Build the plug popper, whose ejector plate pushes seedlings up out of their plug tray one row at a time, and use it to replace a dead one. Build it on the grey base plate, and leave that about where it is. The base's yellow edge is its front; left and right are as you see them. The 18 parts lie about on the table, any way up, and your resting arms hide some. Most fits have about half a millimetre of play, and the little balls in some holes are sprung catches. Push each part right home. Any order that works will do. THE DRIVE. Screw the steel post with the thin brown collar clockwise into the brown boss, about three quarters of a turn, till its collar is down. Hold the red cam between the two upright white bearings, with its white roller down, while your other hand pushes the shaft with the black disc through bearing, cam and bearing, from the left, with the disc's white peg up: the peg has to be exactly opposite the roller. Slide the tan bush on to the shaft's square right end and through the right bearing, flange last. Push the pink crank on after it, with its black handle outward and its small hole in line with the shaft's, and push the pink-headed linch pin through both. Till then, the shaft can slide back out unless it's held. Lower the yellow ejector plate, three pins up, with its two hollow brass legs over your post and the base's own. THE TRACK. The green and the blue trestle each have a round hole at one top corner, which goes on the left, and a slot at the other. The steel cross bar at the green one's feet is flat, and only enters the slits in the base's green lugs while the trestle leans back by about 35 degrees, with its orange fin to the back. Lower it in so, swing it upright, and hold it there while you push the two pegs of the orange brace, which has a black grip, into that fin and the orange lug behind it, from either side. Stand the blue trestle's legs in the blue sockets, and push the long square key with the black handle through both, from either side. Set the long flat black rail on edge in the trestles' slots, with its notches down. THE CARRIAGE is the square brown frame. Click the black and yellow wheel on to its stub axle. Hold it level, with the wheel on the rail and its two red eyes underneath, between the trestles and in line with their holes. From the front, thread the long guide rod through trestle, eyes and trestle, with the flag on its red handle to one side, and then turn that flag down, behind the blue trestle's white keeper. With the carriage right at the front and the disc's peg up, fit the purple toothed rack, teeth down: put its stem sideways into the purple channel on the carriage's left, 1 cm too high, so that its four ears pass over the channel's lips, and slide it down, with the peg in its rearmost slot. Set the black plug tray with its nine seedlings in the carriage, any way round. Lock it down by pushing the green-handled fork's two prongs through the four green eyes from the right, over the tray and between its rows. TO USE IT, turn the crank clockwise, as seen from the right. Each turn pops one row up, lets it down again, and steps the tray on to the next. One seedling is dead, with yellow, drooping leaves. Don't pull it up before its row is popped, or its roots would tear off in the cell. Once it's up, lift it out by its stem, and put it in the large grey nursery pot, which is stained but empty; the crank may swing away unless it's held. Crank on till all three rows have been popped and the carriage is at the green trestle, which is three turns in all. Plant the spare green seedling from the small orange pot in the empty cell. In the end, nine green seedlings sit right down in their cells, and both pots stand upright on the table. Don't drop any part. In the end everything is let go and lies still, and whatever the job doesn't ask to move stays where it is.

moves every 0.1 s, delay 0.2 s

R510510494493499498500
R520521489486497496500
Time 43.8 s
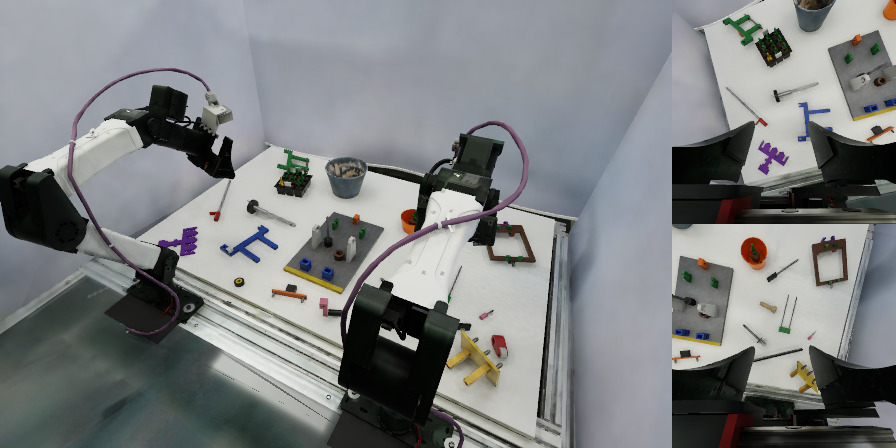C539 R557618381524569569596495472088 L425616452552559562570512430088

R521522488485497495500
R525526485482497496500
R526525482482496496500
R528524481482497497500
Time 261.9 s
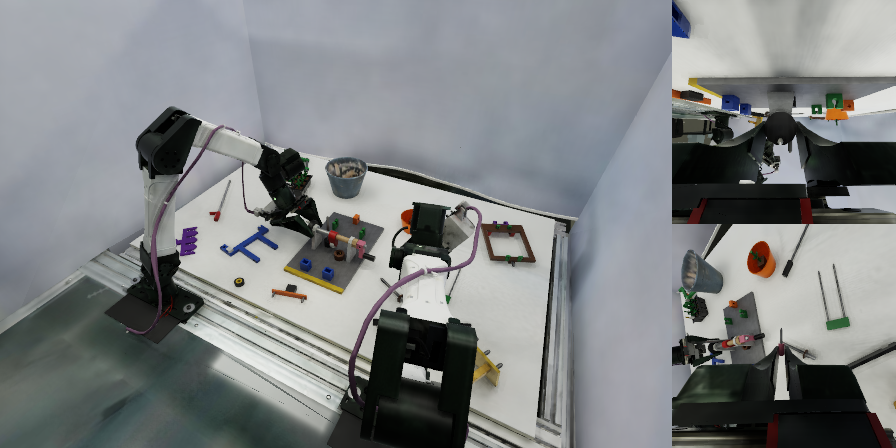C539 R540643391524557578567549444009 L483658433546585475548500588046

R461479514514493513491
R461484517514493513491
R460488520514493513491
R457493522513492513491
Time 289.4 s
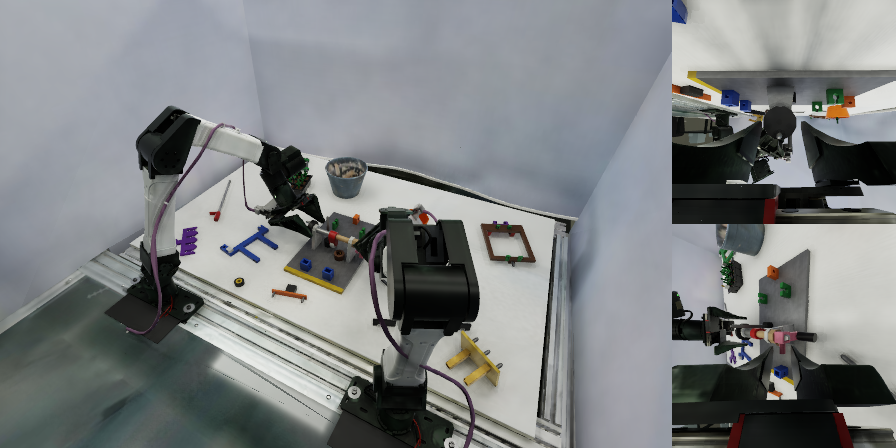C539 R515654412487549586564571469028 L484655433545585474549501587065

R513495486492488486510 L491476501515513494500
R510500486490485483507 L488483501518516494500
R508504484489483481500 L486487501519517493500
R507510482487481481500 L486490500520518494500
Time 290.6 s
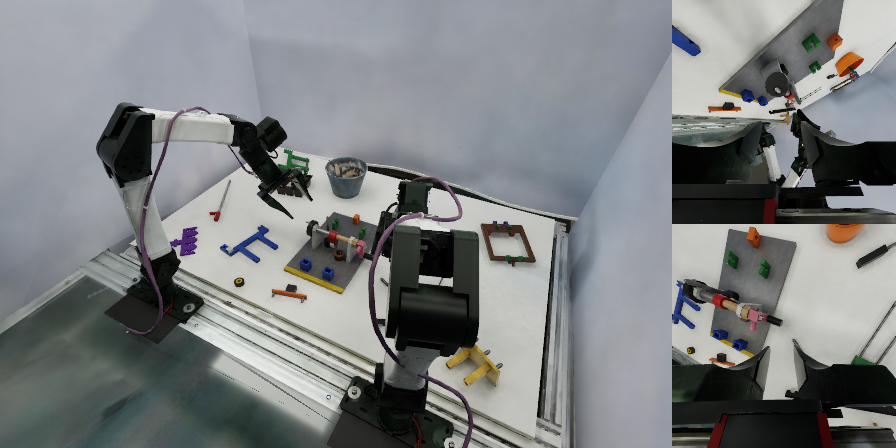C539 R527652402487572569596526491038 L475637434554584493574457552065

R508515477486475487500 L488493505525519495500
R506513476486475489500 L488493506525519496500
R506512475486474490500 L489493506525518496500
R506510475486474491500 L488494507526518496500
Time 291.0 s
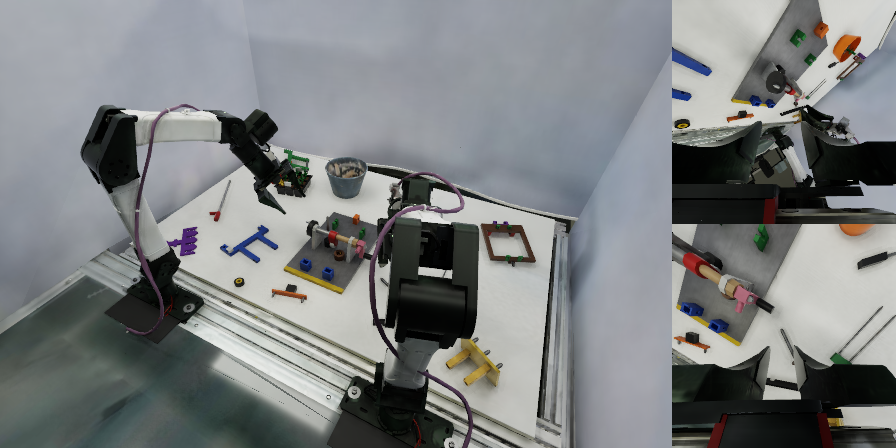C539 R531654397486580558599511510038 L471633434557582501578445529065

R505509475486474492500 L488494507526518497500
R504506478487475494500 L488494509527518497500
R504504483489477495500 L490493510527517498500
R504505490492482497500 L490494510527517498500
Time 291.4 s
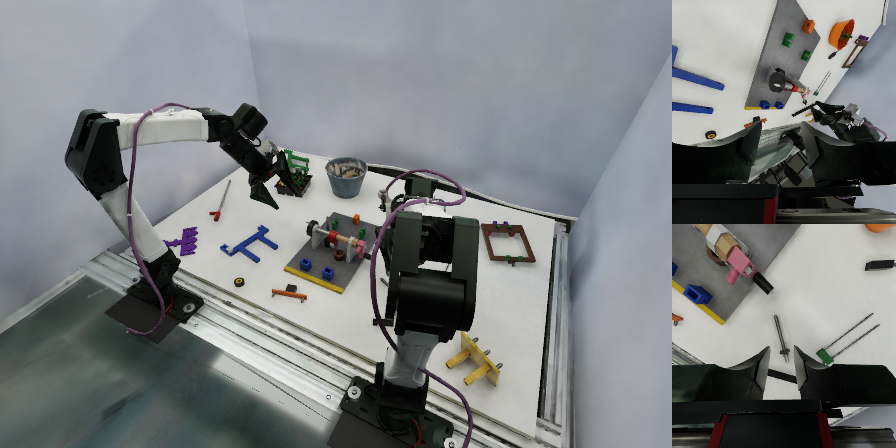C539 R534655392484587547595500531038 L467630434561579509579439504065

R502507495494487499500 L490494510528517499500
R496518492493491502500 L489494511528516499500
R492526488491494503500 L489493512528516500500
R491521489493496504500 L490492513528515500500
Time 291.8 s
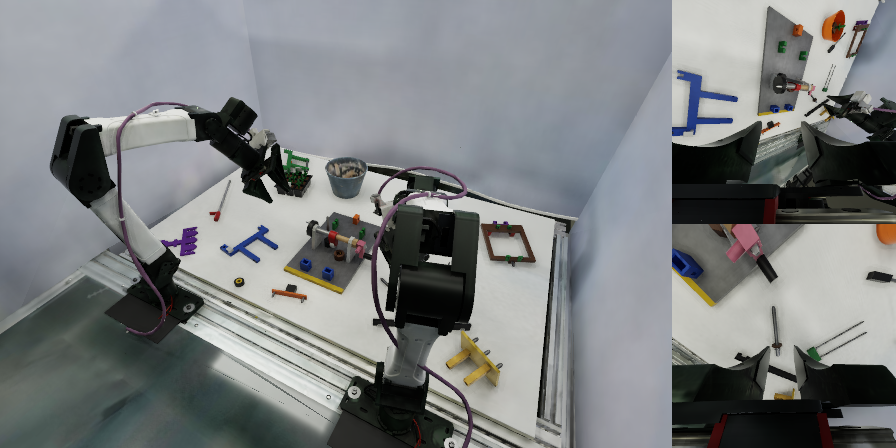C539 R536656391483590541588495546038 L462626435564575517577440478065

R492516490495498504500 L490492514529515501500
R493511491496499504500 L490493513529515501500
R493509493496499504500 L490492514529515502500
R493509492496499504500 L491491514529514502500
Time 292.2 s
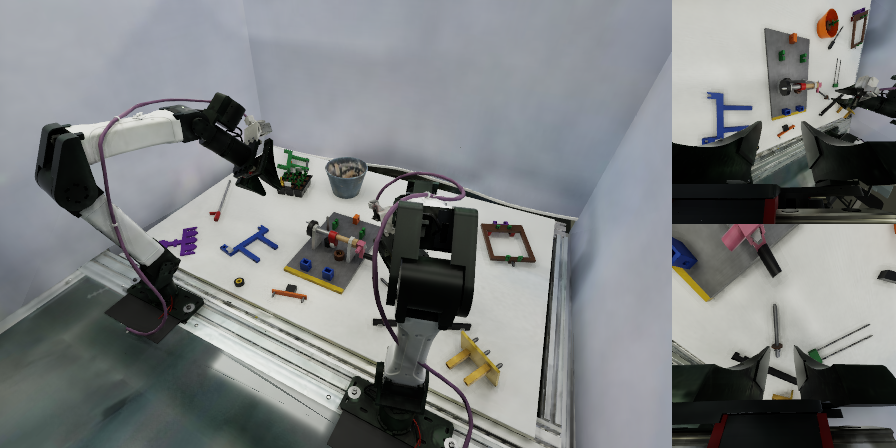C539 R536659390483591539587496549038 L458623436566570525572448455065

R493509491495499504500 L491490515529514503500
R493509491495499504500 L491491515530513503500
R493509491495499504500 L491490515530513504500
R493509491495499504500 L491489516530512504500
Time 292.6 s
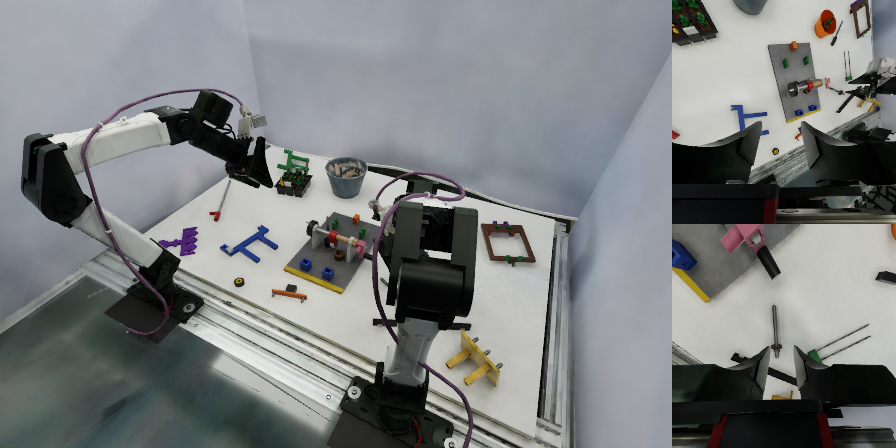C539 R536659391483590539587495549038 L454620438569565533566463435065

R493509491495499504500 L491488516530512505500
R493509491496499504500 L491488517530511505500
R494508491496499504500 L491488516530511506500
R495506493496499503500 L491487515530510506500
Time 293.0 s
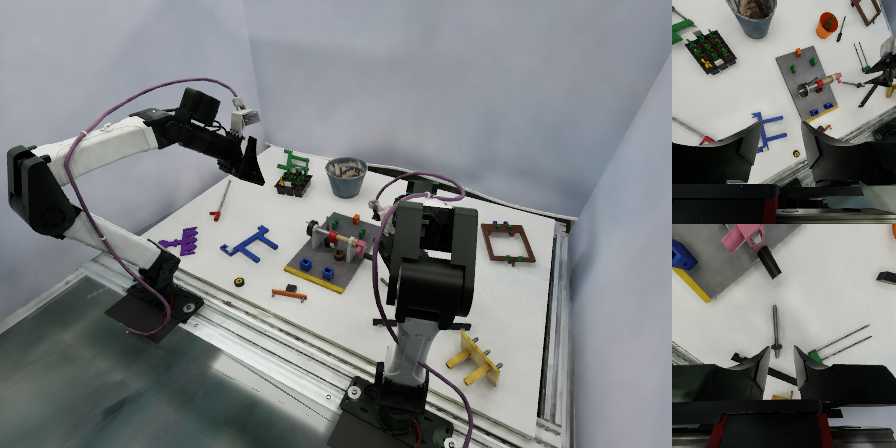C539 R536659390482591539587496549038 L449616439570559541560483421065

R497503496497499502500 L491485515530510507500
R497503496 L492485515529509507500
R498502497 L493486515526508506500
R498501497 L495489514522507506500
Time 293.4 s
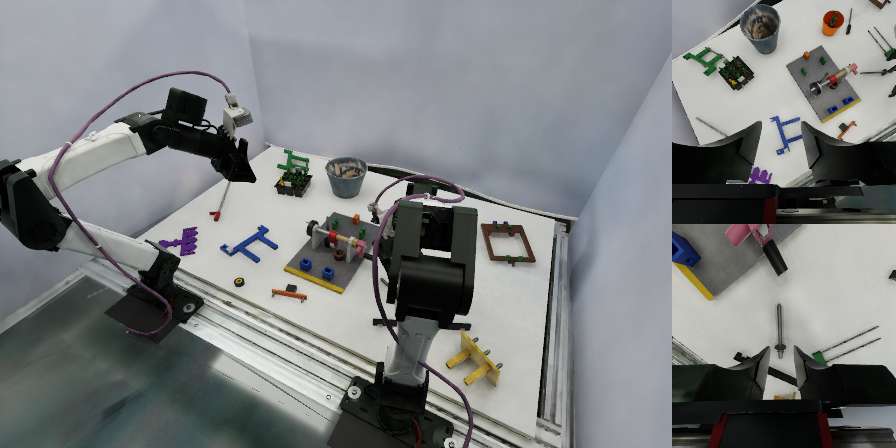C539 R535660389480591537587499550038 L445612440571552548552507415065

R498501497 L497492512518505504500
R498501497 L498493510515504503500
R498501497 L498494509514502501500
R498501497 L499493509512501500500
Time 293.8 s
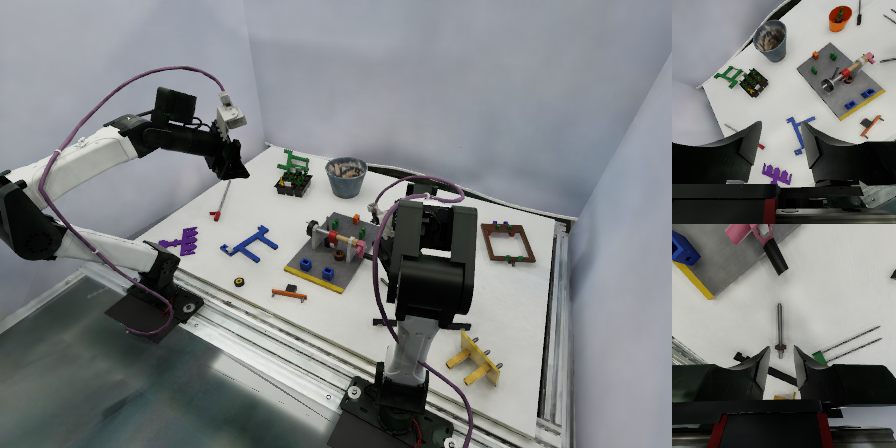C539 R535661389480591536587499550038 L442609442571547552546525415065

R498501498 L502495508509502499500
L506496507506503498500
L507499507504502498500
L508499506503503498500
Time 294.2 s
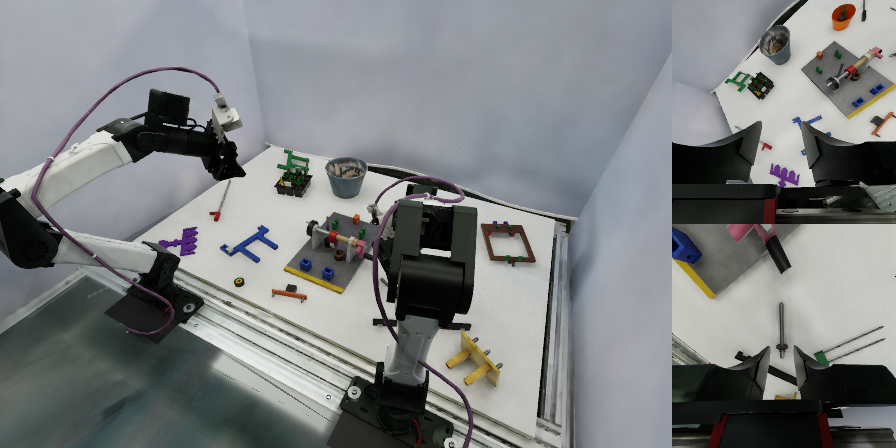C539 R534661388479591535587500550038 L440607442571544555544533416065

L509499506503503498500
L509499506503503498500
L509499506503502498500
R501498501 L509499506503502498500
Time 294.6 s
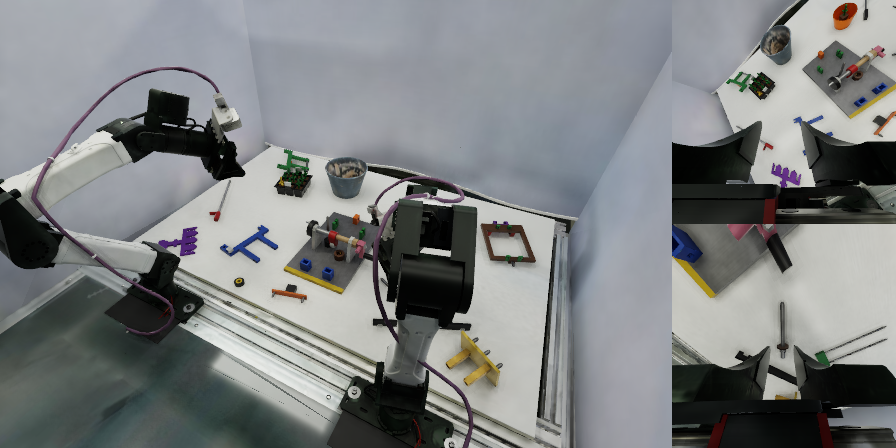C539 R534661388479591535586501550038 L439607442571544555544534417065

R501498501 L509499506502502498500
R500498501 L509499506502502498500
R500498502 L509499506502502498500
R500498502 L509499506502502498500
R501498502 L509499506503502498500
R501498502 L508499505503502498500
R500498502 L506499504502502498500
R500498502 L505501503
R500498502 L505501502
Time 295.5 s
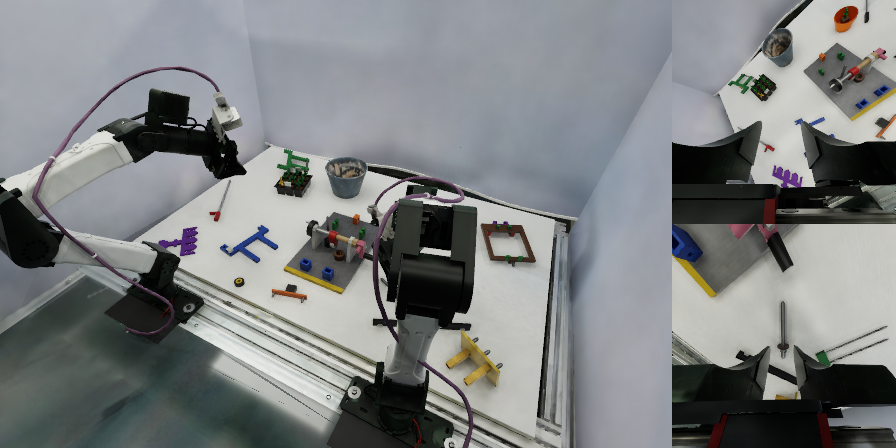C539 R534661388479592534586501550038 L440607443572542556544535417065

R501498502 L505500502
R501498502 L505501502
R501498502 L505501502
R500498502 L505501502
R500498502 L505501501
R500498502 L504501501
R501498502 L504501501
R501498502 L503501501
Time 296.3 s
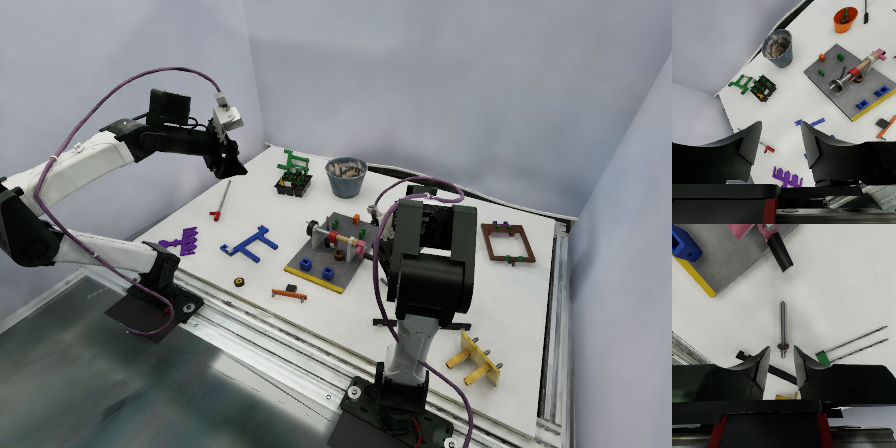C539 R534661388479592534586501550038 L441607443572542555544535417065

R500498502 L503501501
R500498502 L503501501
R500498502 L503501501
R501498502 L503501501
R501498502 L503501501
R501498502 L503501501
R500498502 L503501501
R500498502 L503501501
R500498502 L502501500
R501498502
R501498502
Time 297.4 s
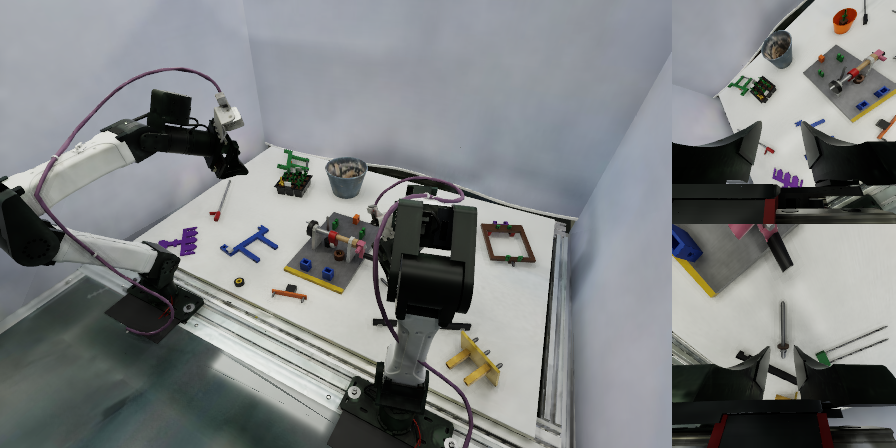C539 R534661388479592534586501550038 L441607443573541555543535417065

R500498502
R500505508503501500500
R500511513505501499500
R500511513505501499500
R499516509503501500500
R497518504
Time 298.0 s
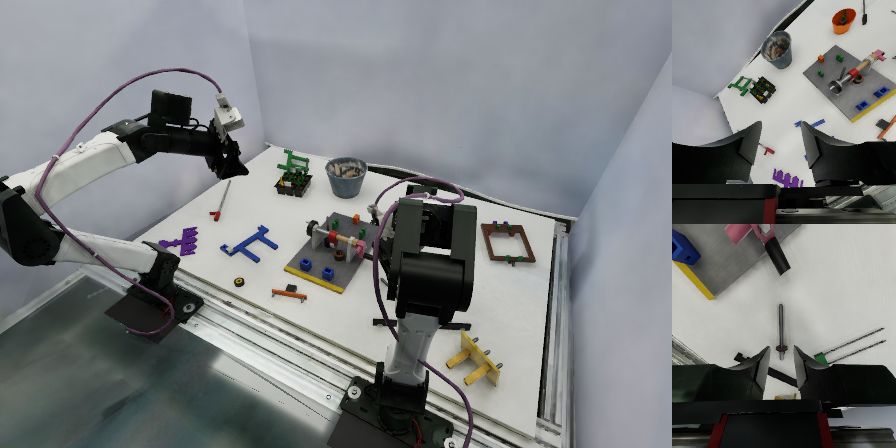C539 R535662390479591536586500550038 L441607443573541555543535417065

R496518501
R495518500
R495515501
R496513502
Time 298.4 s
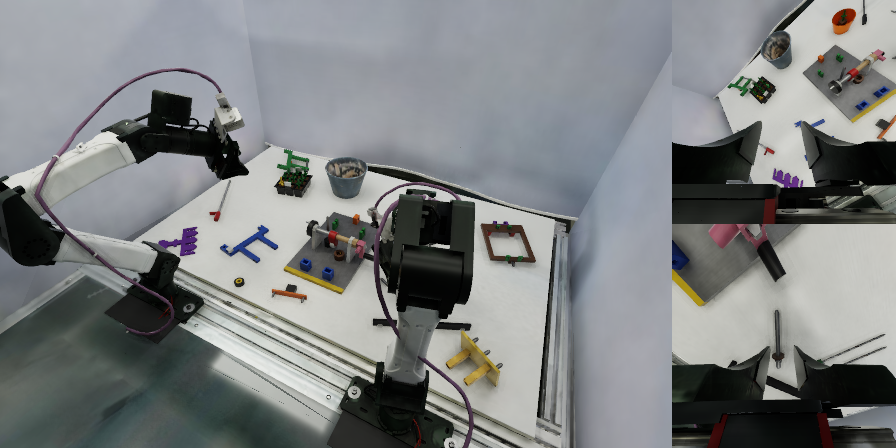C539 R535666391479591537586499550038 L441607443573541555543535417065

R496514500500501500500
R496514498499501501500
R495515496498501501500
R495512496
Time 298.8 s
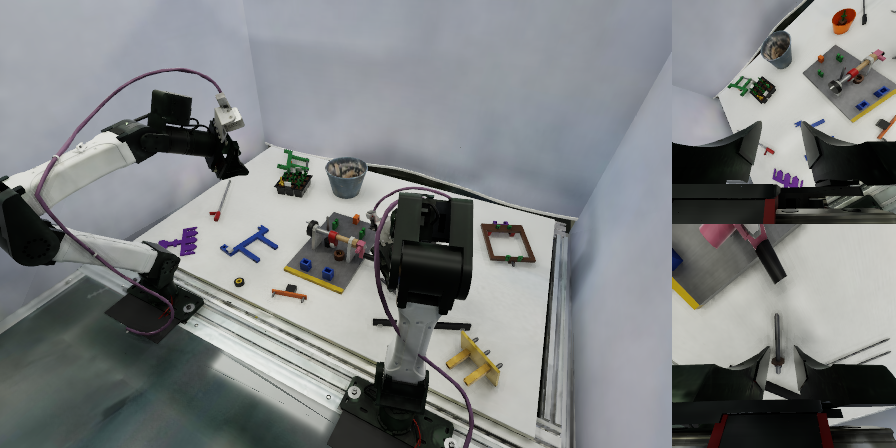C539 R534668392479590537586499551038 L441607443573541555543535417065

R495510496
R496507497
R497506497
R497506497
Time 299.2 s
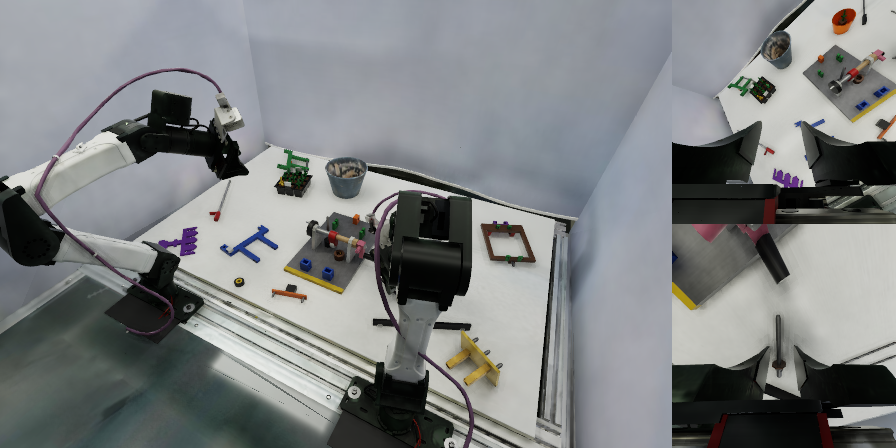C539 R534670392479591536586500551038 L441607443573541555543535417065

R497506497
R497506497
R497506497
R497506496
R497506497
R498504498
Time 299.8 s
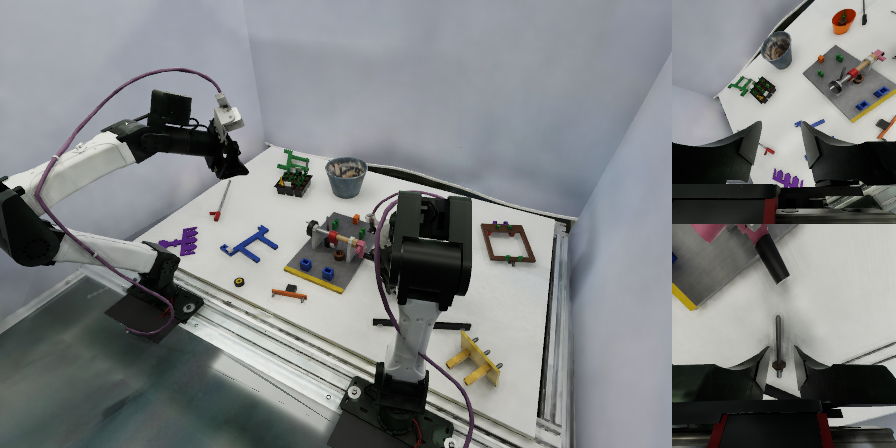C539 R534670392479591536586500551038 L441607443573541555543535417065

R499502500
hold
R499502499
R499502499
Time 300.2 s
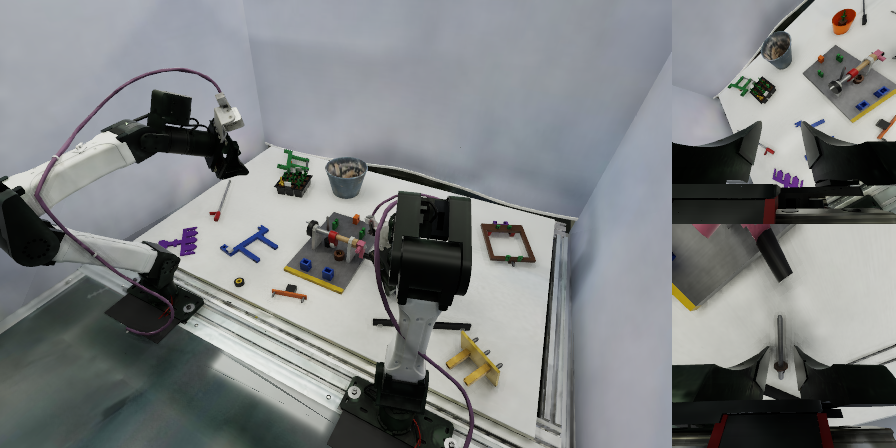C539 R533671391479591536586500550038 L441607443573541555543535417065

R499502499
R499501499
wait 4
R500501499499500499462
R500501499500500499462
R501500499500500499475
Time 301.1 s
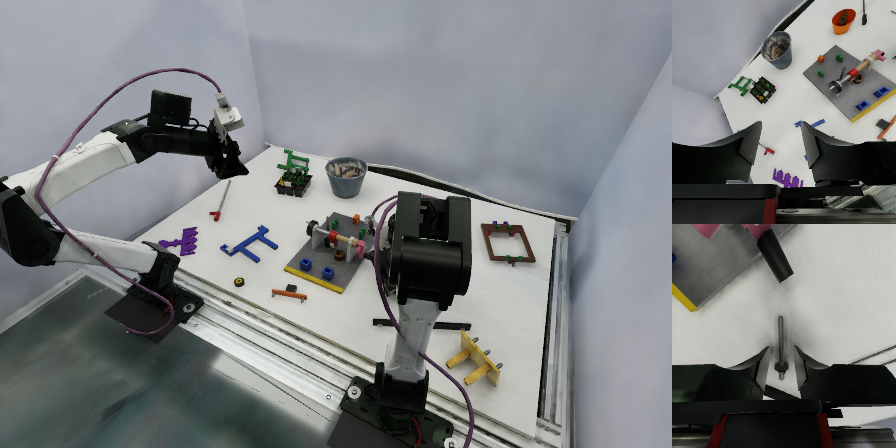C539 R533671391478591536587501550031 L441607443573541555543535417065

R501500499500500499493
R502500499500500499493
R502500499500500499493
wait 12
R498486499500501501493 L509497489493499498500
R494471500500501503493 L517493477486498496500
R492466500500500503493 L519492474484497496500
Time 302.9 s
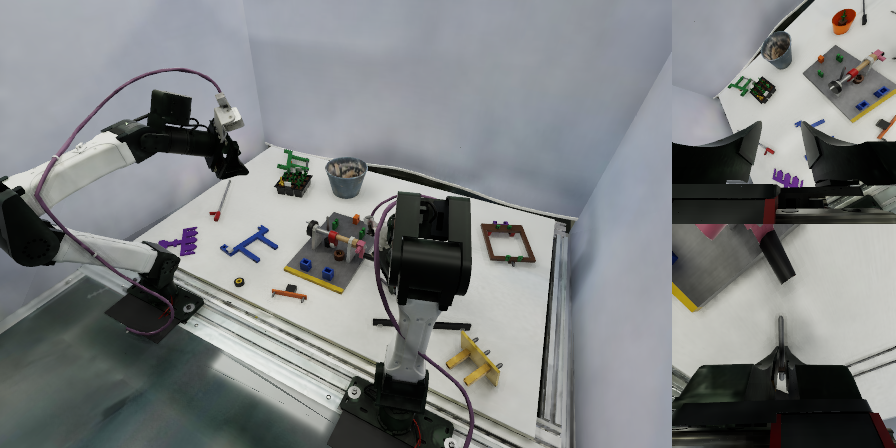C539 R533672391478591536586500550008 L441607443573541555543535417065

R487456509505499504493 L518486472484496496500
R482451517510498505493 L514485472485495497500
R477450519512497506493 L516485469485496497500
R478456518511498507493 L513487474487496498500
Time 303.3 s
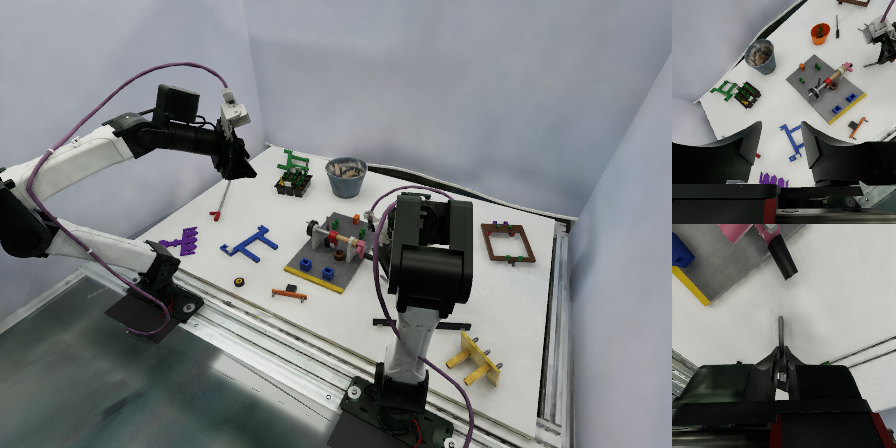C539 R532666390478591536586501551008 L449604434577544546540523411065

R474455518512497508493 L510487474487496498500
R471453517513496509493 L509487473488496498500
R467448518515495509493 L511483467488497498500
R471452517514496508493 L508485473490497498500
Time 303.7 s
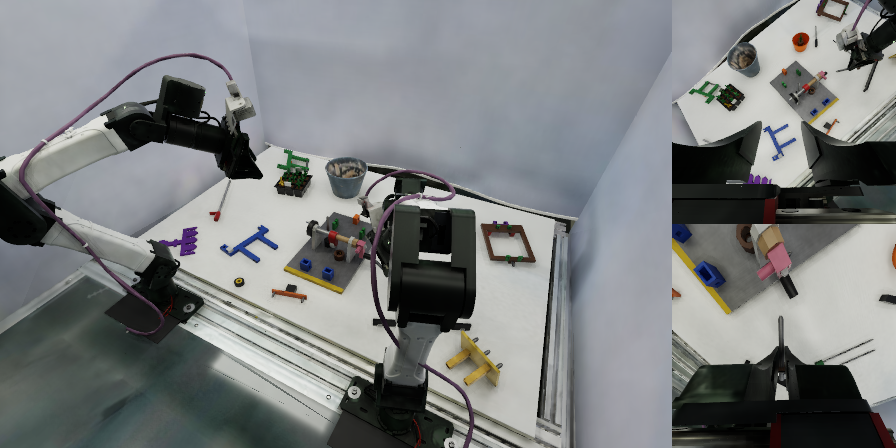C539 R528657393476587543585498553008 L455600424580546539538512408065

R470450517515495509493 L506485475490496498500
R468450516516494510493 L503486475489496499500
R464446516518493511493 L505483469489497499500
R468450516517494510493 L504485475491498499500
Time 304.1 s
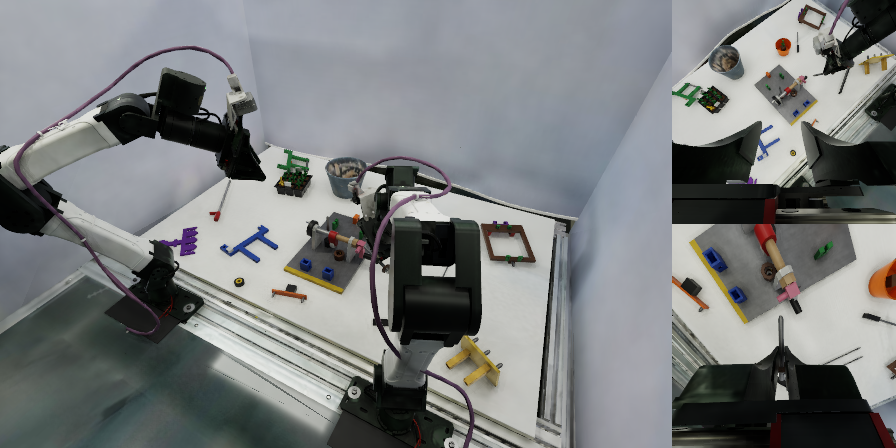C539 R521647396471582550583495556008 L459595413583546531534503406065

R466448515518493510493 L501486475491497499500
R464448513518493511493 L498487474490496499500
R460445511519491512493 L499482467489497499500
R467451511517493511493 L499485475491497499500
